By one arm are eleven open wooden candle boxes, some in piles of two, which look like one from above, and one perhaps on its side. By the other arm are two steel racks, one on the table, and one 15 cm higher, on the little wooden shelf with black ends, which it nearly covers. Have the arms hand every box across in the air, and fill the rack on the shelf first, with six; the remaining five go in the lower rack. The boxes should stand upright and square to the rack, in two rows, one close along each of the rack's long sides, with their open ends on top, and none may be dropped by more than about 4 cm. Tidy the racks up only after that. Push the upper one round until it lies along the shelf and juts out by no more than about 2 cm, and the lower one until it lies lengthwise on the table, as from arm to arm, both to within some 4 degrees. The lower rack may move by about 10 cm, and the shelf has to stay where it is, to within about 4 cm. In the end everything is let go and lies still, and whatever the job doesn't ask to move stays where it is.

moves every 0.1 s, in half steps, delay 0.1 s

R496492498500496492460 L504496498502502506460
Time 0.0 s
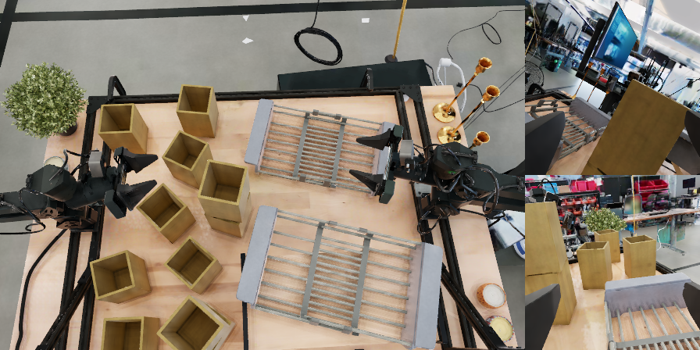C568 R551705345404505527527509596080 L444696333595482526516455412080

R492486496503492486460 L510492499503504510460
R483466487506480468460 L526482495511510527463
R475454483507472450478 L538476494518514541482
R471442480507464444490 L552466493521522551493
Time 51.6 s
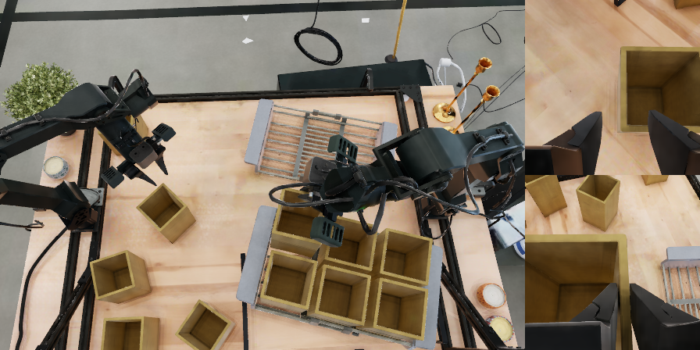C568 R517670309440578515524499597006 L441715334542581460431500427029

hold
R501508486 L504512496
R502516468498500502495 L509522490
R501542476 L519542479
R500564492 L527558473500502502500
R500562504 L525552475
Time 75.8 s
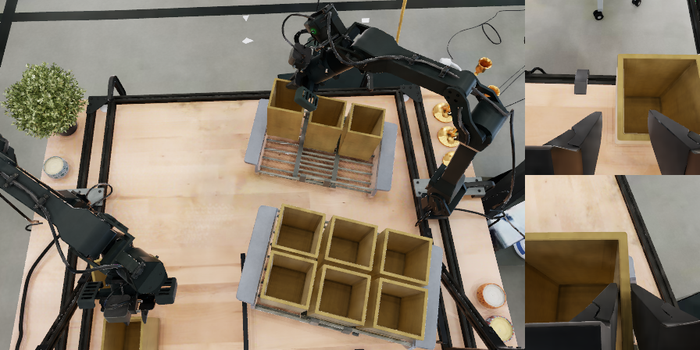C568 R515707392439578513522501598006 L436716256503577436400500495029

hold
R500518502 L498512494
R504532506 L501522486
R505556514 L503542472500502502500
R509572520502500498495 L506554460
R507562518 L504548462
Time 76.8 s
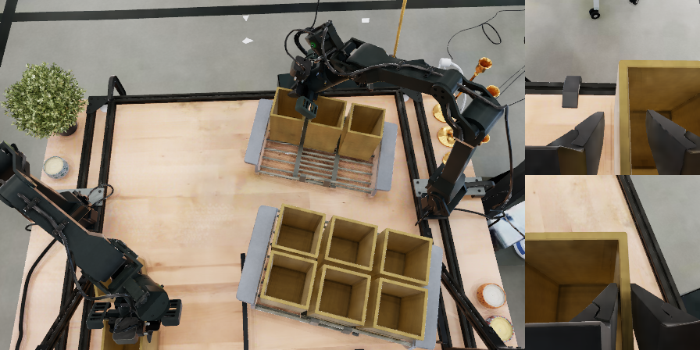C568 R517723396439578514522500598006 L436728246501577436400498497024

R502504500498500500521 L500504498500500500479
R510490497500500500516 L500502500500500500491
R518480495 L500502500500500500495
R531456488 L500482500500500500495
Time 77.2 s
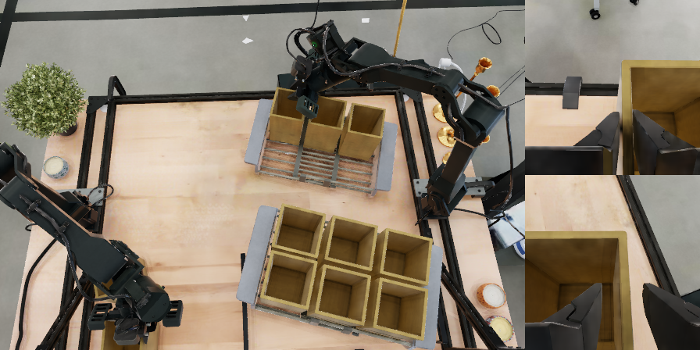C568 R518721396438578514522500598026 L437729246501576435400499497006

R539438480 L500464502500498500495
R521428451498492500500 L523434529500480500495
R498428424498486500500 L545416554498462498495
R477436401498482500500 L568420584498442498495
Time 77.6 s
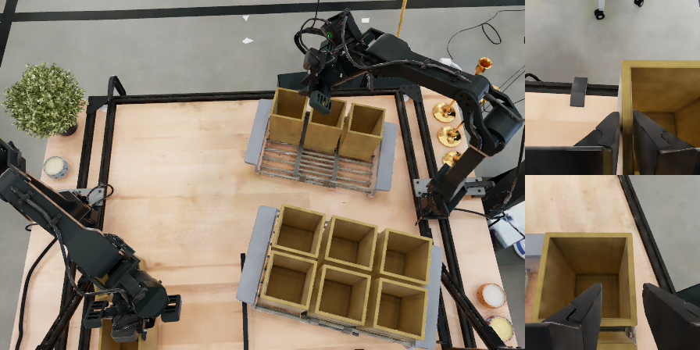C568 R523709390438578512519500598026 L439721250506577436401498489006

R467446394498480502500 L575434598498434498495
R460454392498480502500 L576446610498428498495
R458454392500480502500 L572448616498426498495
R458456390500480502500 L562450623500426498495
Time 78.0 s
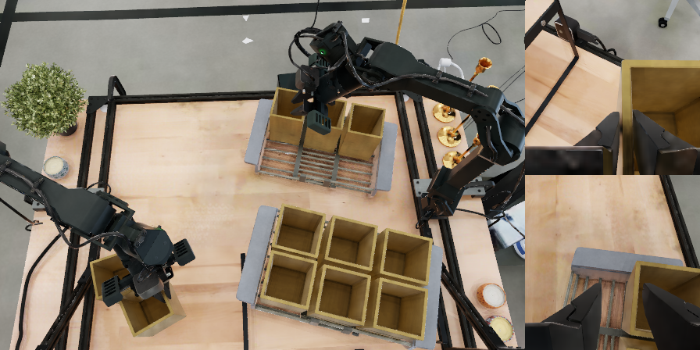C568 R516697368436577502505502600026 L454708270535576446416499445006

R458456390500480504500 L553452627500428500495
R458458390500480504500 L547452631500428500495
R458458390500480502500 L543454632500426500495
R458460390498480502500 L539452634500424500495
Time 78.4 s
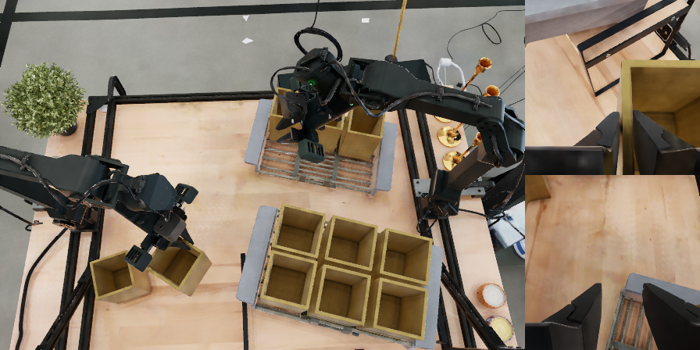C568 R507688346434575493490501600026 L465699295557577470454499411006

R458460392500480504500 L537450632500424500495
R461462398500482506500 L535452626500426498495
R463464404500482506500 L536454624500426498495
R474476431500488502500 L525466589498444498495
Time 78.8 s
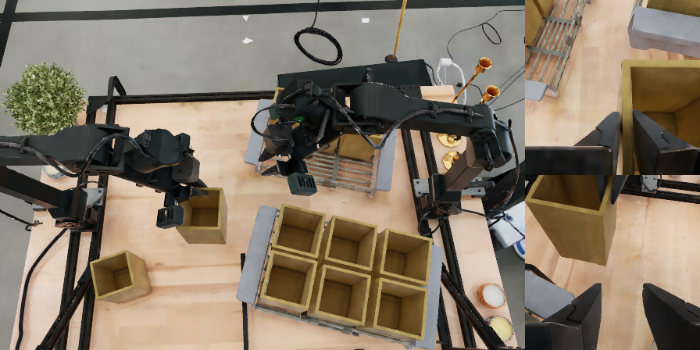C568 R499680325433573484477501597026 L473690321564577502504500400006

R484486457500494500500 L515476559498462498495
R493496484 L507488524500484500495
R496500496 L502494508
hold
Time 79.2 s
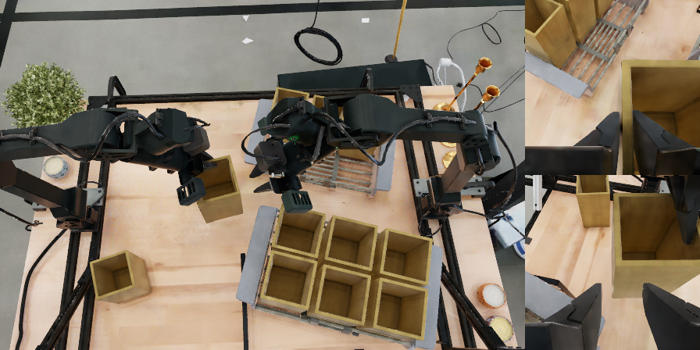C568 R496677317433572481472500596026 L476687331561577517527499404006

hold
hold
L502496502
hold
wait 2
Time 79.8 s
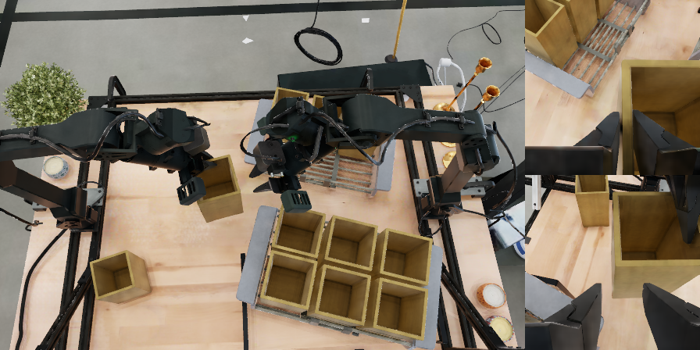C568 R495677317434572481473500596026 L476687332561577517527500404006

hold
R486504495
R474504493
R443512483502500504500
R417520476502502506500
R419526476
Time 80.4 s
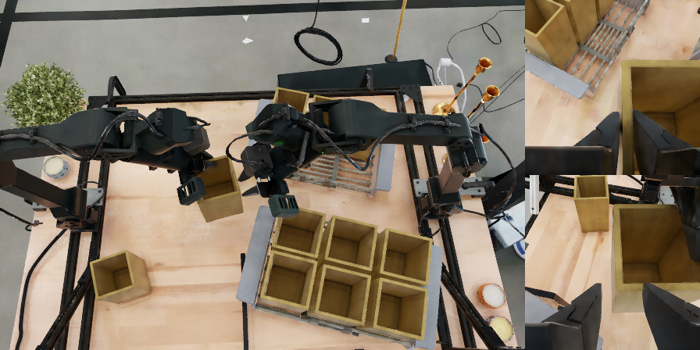C568 R488679315433571481473500596026 L476687332561577517527500404006

R435528481
R461522488500500500494
R476514495500500500494
R490506497500500500476
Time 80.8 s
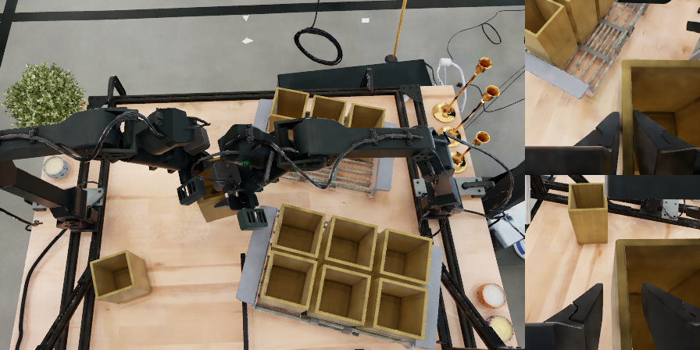C568 R476685311432571482473499596022 L476687332561577517527500404006

R496502500500500502480
R498502500502500502491
R498500500502500500495
R500500500500500500495
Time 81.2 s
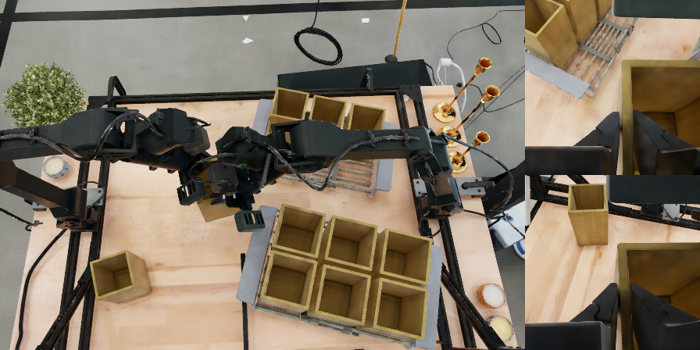C568 R475686311432571482473499596006 L476687332561577517527500404006

R500498500500500500495
hold
hold
hold
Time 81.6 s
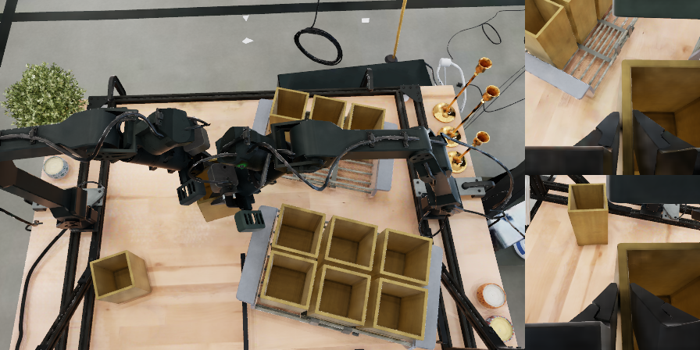C568 R475685311432571482473499596006 L476687332561577517527500404006

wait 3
L498500498500500500525
L498498500500500500525
L488488495500500500519
L478478493
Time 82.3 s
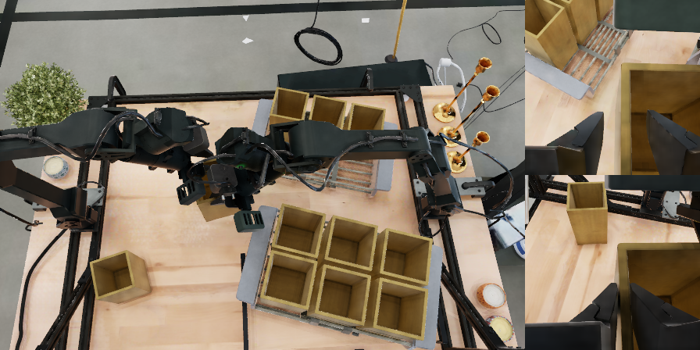C568 R475686311432571482474499596006 L475686332562577517527499404028

L445462485
L419454476
R510500507500502500495 L410474467502514502500
R521502513498504498495 L414500461502526504500
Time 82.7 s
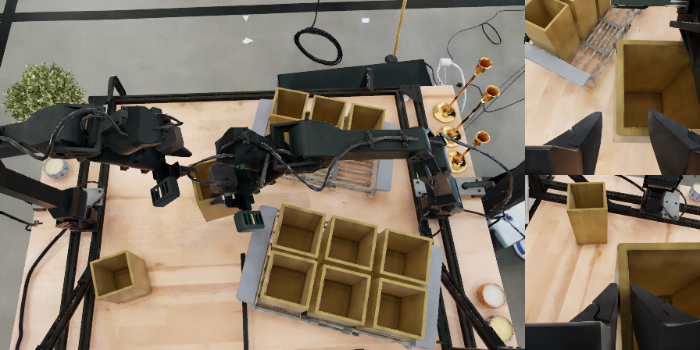C568 R476686311432572482474499596006 L464678328562576516526499404029

R552506531498508494495 L424532454504544506500
R580508544496512492495 L433548446504558508500
R605514552496516492495 L443558445504564508500
R619518552496520492495 L449558445504564506500
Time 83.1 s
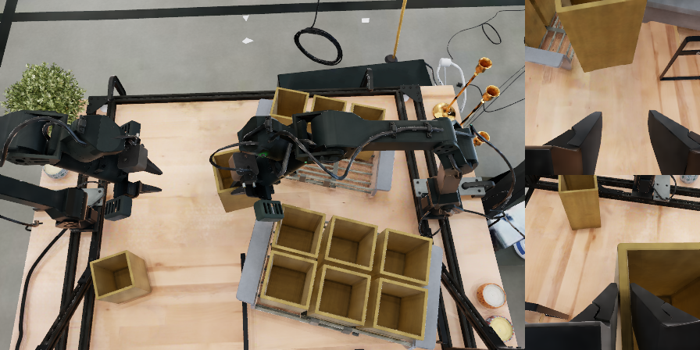C568 R488686318434574485480501598006 L449684319562579498495501400029

R626528551498522494495 L451560447504564504500
R626532547500522496495 L453560449504566504500
R624538545500522500495 L453562449502564504500
R624542545500522502495 L453562449502564504500
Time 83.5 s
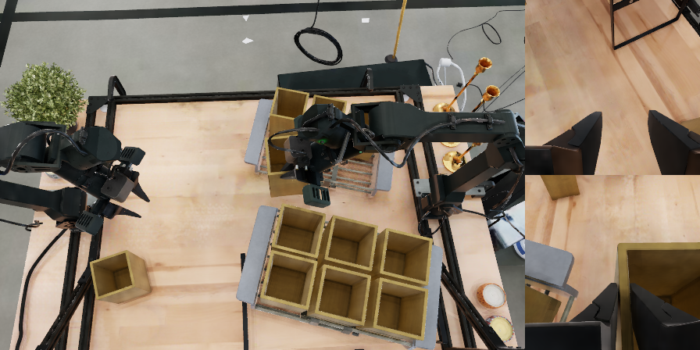C568 R513691328435576495494502600006 L439695308553580473452502412029

R622548542500522502495 L452562451502564504500
R622550540502524502495 L454562452502564504500
R616550540502524504495 L454560454502564504500
R610550538502524504495 L454560456500564502500
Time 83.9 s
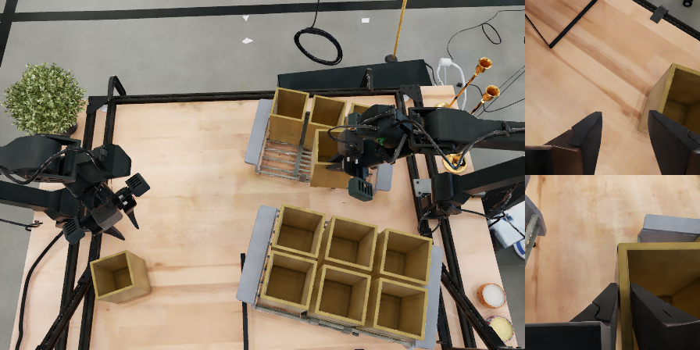C568 R538699336433574506510501599006 L430707299535582454419501441029

R581536526502518504495 L464546466500548502500
R553526515502512502495 L475532477500532502500
R524510507502506502495 L489516489500514502500
R506504502 L496506498
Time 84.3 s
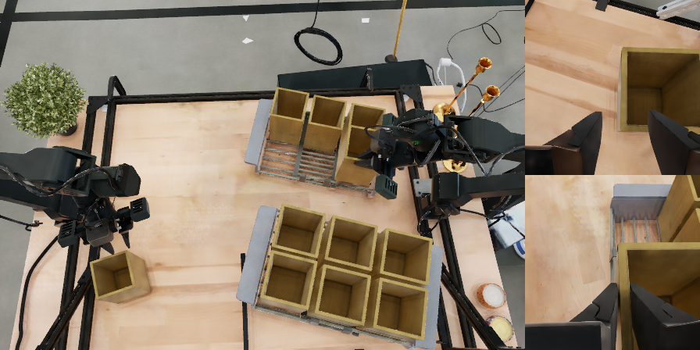C568 R553705341432572514521500598006 L423715292519582446406500467029

hold
hold
hold
hold
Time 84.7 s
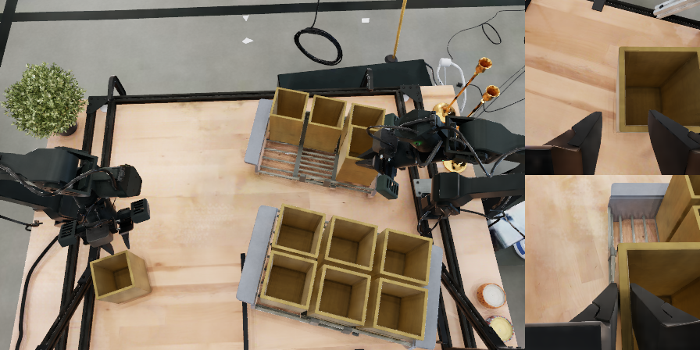C568 R553706341432572515522500598006 L423715292518582445405500468029

R506512508 L500512494
R509520517 L503524486
R507548512498500500495 L509544474
R502570504 L514558465
R500566500 L512554469
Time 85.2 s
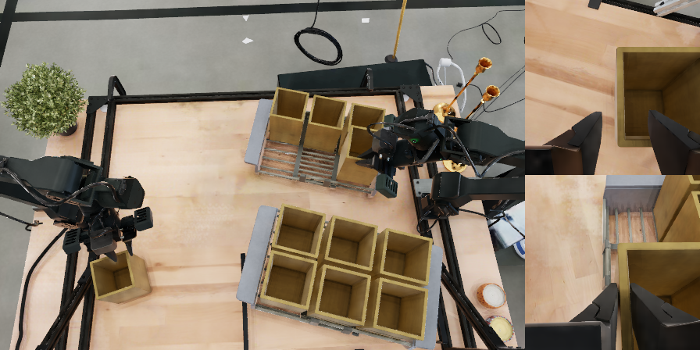C568 R554712343433572515522501598006 L424721289518582445405500469029

R498546500 L509540474
R498526500 L507524484500500500490
R500518500 L504514492500500500490
R500506500500500500521 L502508498500498500474
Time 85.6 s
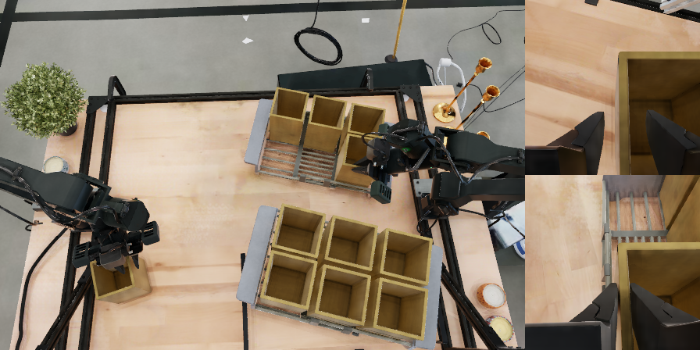C568 R554721343433572514522501598006 L426728284518582445405499468024

R500500498500500500521 L500504498500500500479
R510490497500500500516 L500502498500500500491
R518484495 L500502500500500500495
R530464494 L500482500500500500495
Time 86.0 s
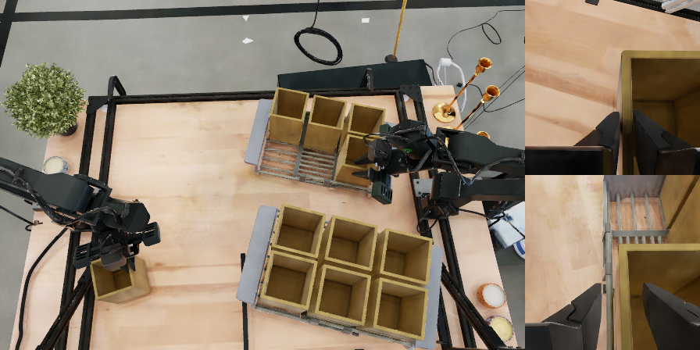C568 R555720343432572514522501598026 L426729284518582445405500469006

R538448492 L502462502500498500495
R513436491500492498500 L527438525502484500495
R485434489500486496500 L552426549502468500495
R442434489500476496500 L578434576500452498495
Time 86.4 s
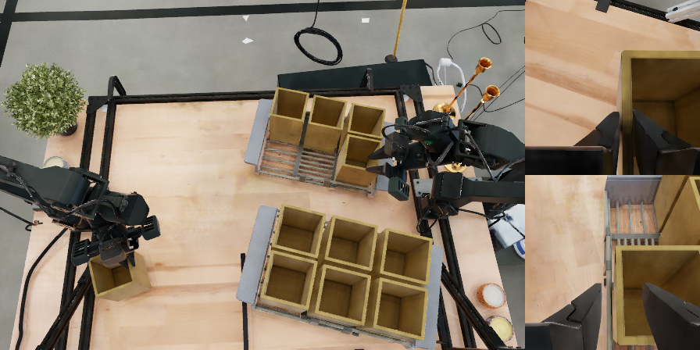C568 R559709341432572513519500598026 L429721287521582447408499462006

R419440488500470494500 L591450591500444498495
R403444487500468494500 L601460599500438500495
R398448489500468494500 L599464599500440500495
R398452491500470496500 L599466601500438500495
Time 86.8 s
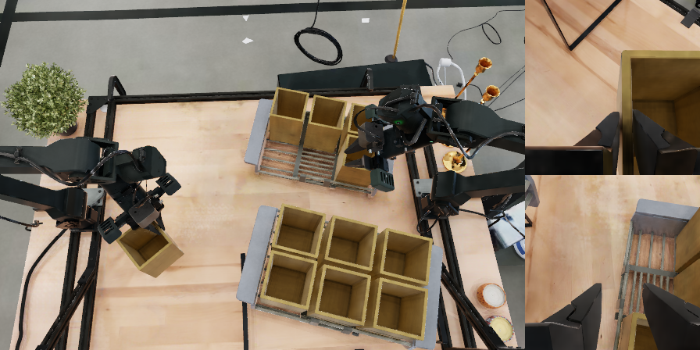C568 R543698339434575500500500600026 L448711305540582460429500430006

R396454491500470496500 L599466601500438500495
R404460489500472496500 L599466599500438500495
R414464492500474496500 L601464601500438498495
R440476493500482498500 L601464599500436498495
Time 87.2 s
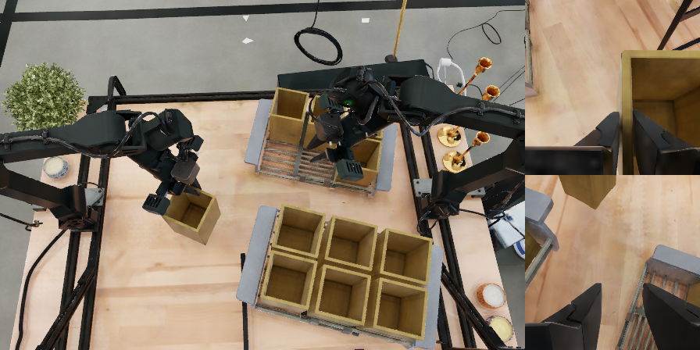C568 R523689338438577487480501598026 L468705325552583480465500406006

R462486496500488500500 L601464599500434498495
R484494499 L597466595498436498495
R494498498 L593466591498438496495
L569474566500456496495
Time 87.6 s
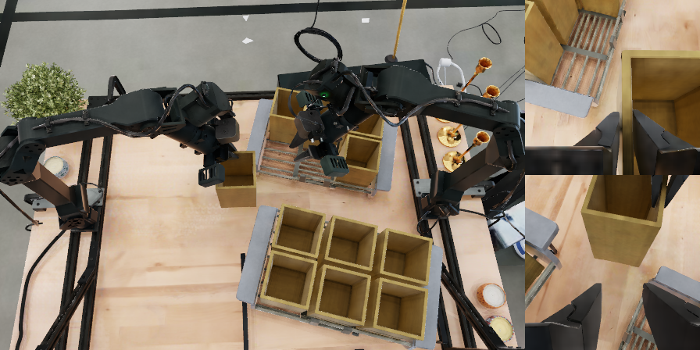C568 R516687337439577482473501596026 L488699344556583505509500400006

L544482544500470498495
L519492519500488498495
L506496506
hold
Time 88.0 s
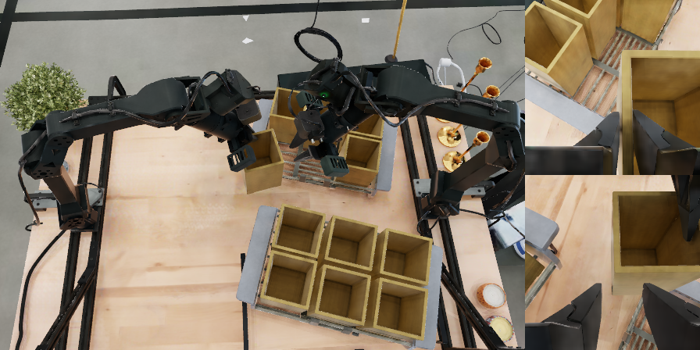C568 R516687337439577482472501596026 L496697352555582515527499404006

hold
hold
R488504497
R478508493
R451522483502502500500
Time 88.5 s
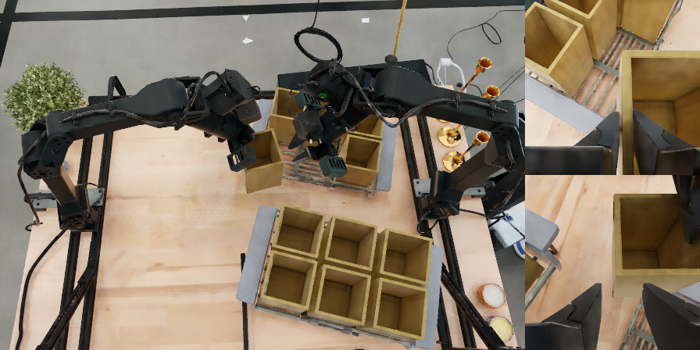C568 R514687336439577482472501596026 L496697352555582515527500404006

R429530478504502502500
R431536480
R445536487
R466526490500502502494
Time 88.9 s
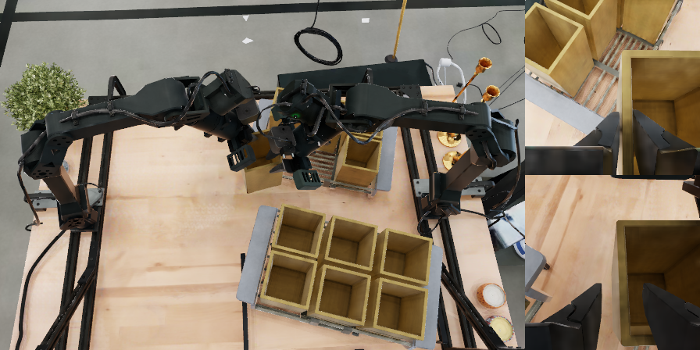C568 R502694333439577484473499596026 L496697352555582515527500404006

R480518495500502500494
R492510500500500500476
R498504500500500500480
R500502500500500500491
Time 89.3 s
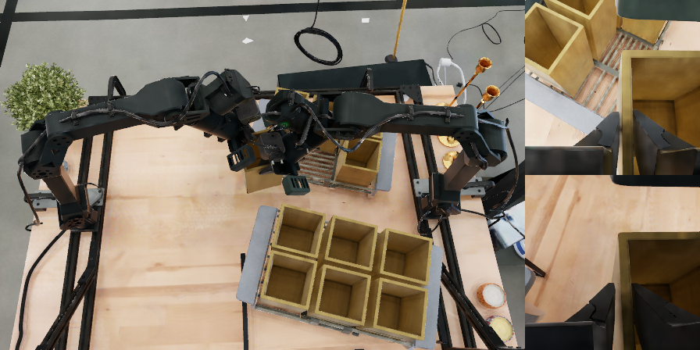C568 R499697332438577484474499596008 L496697352555582515527500404006

R500500500500500500495
R500500500500500500495
R500502500500500500495
L500500500500498502525
L500498498500498500525
L490486495500500500519
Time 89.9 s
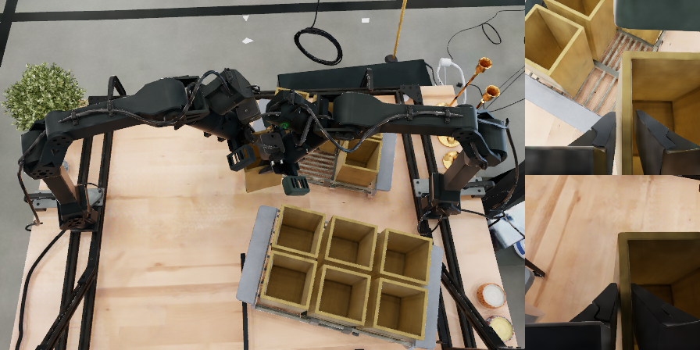C568 R499697332439577484474499596006 L496696352556582515527500404019

L478482493
L451462485
L427450478
R512502505500506500495 L424466458498504502500
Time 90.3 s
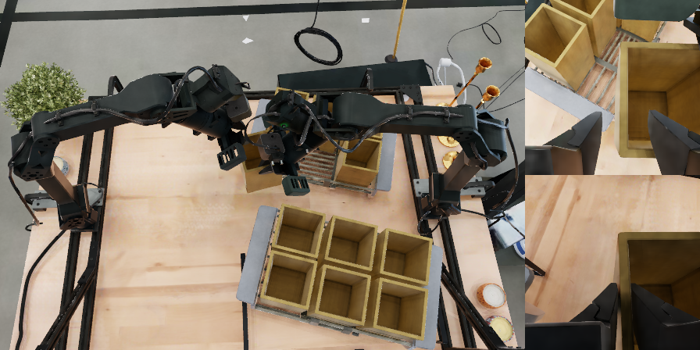C568 R499698332439577484474499596006 L490690350556582515527500404029

R525508511500512498495 L435486439496508504500
R561520529498528498495 L461510404494518508500
R590532543496542498495 L478520383492524508500
R609540554496552498495 L493528369492528508500
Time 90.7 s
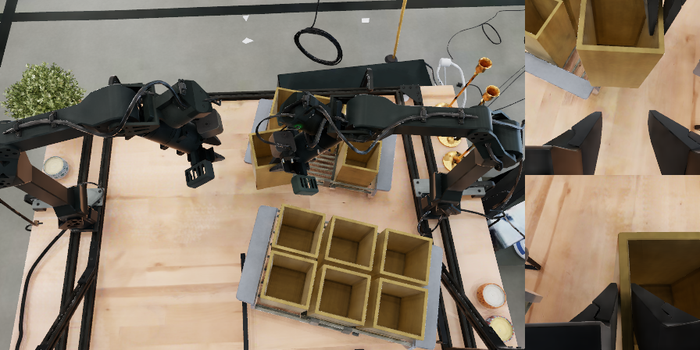C568 R507700335438578492486500599006 L478688335555583508518497402029

R615540558498554500495 L499528372490526505500
R588530545498542500495 L505530370490526505500
R556520531498528500495 L507532372492526508500
R525508513500512500495 L507532372492528508471
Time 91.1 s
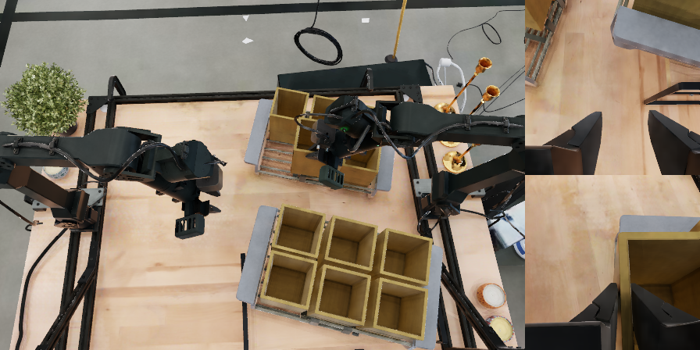C568 R526706345439578512519500598006 L478693309551585492500491400029

R510504505 L507532372492528506471
L508528378492526504483
L508526384492524504500
L506520418494516504500
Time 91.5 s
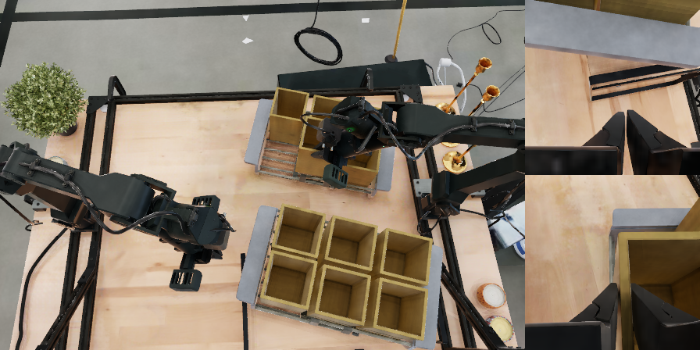C568 R529706346439578513522501598006 L479699283546586478481485403000

L503514446496510504500
L503506478
L502502492
hold
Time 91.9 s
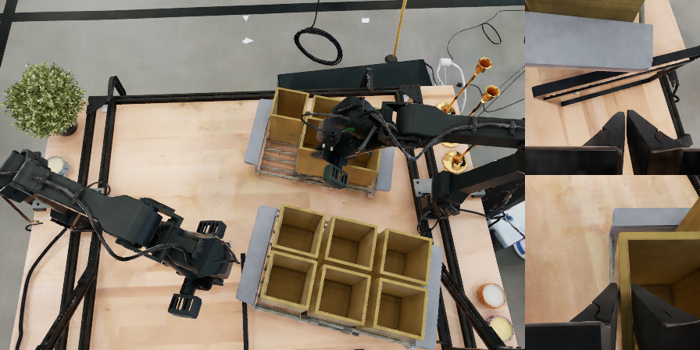C568 R529706346439578513522501598006 L480701274543586473475482405000

hold
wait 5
R509510511
R521520521
R517550515
